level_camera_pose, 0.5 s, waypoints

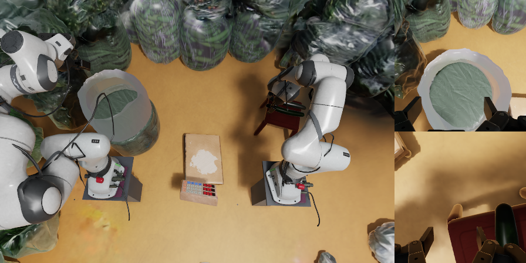R 551 1337 812, -21 98 -5, 52 15 84, 65. L -515 757 667, 3 87 50, 100 -2 -2, 88. Camera 1665, 1 90 43, 100 -2 0
R638834453479598495552515584065 L371689417503587550600498498088

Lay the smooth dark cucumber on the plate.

R673827460500600500530500595064
